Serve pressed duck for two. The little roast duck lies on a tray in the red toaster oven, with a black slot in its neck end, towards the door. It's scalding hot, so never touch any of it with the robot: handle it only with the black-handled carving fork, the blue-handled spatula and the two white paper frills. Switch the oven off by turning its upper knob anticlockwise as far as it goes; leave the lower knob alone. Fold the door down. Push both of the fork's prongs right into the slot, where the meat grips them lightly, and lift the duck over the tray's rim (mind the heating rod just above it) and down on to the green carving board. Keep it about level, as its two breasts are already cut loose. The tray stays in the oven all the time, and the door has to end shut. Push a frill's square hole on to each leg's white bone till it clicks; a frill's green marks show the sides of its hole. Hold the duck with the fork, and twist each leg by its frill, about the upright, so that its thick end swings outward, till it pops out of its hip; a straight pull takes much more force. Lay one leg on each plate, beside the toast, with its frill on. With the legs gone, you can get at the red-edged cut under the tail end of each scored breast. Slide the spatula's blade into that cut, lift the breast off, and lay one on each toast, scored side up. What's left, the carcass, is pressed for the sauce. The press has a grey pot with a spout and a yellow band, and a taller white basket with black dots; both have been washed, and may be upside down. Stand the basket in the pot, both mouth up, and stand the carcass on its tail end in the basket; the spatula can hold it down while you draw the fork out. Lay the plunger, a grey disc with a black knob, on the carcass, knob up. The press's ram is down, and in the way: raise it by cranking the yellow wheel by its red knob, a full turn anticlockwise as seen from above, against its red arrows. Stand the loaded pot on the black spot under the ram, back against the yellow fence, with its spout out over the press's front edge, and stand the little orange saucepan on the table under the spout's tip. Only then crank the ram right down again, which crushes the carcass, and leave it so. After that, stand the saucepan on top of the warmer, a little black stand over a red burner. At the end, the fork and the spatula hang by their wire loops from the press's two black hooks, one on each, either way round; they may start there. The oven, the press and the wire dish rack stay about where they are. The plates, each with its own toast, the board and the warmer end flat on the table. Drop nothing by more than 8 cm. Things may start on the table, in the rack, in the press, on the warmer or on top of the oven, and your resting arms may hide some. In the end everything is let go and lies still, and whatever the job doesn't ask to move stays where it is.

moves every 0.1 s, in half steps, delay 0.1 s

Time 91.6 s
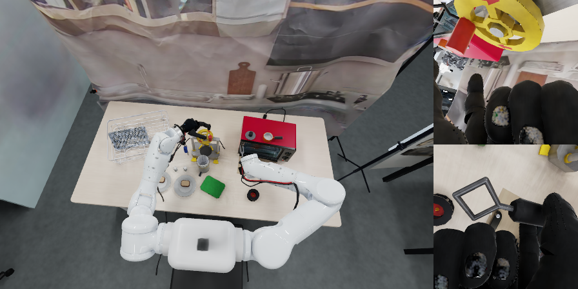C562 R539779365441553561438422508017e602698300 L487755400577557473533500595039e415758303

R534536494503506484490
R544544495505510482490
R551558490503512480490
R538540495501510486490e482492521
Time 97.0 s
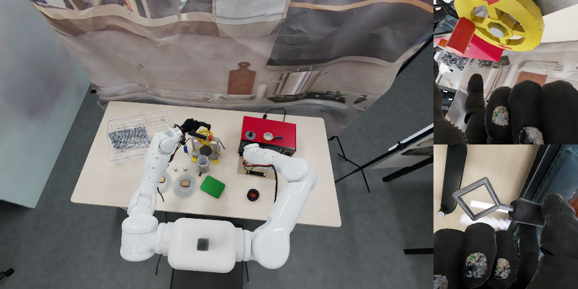C562 R565802392466563569423438519017e580697320 L487755400577557473533500595039e415758303

R498502506
hold
hold
hold
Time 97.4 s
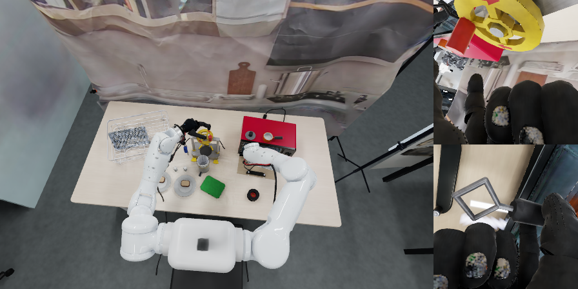C562 R565803394466563570423438519017e580698320 L487755400577557473533500595039e415758303

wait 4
R500494494502500500490
R499490488508500499490
R499488482506500500490
R496488478
R497486480
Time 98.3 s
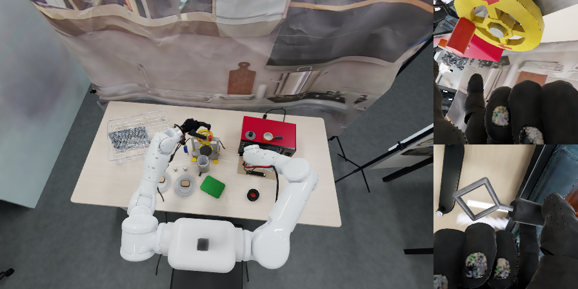C562 R564801392466561572423438517017e582696319 L487755400577557473533500595039e415758303

R495486480
R497492486
R498496494
hold
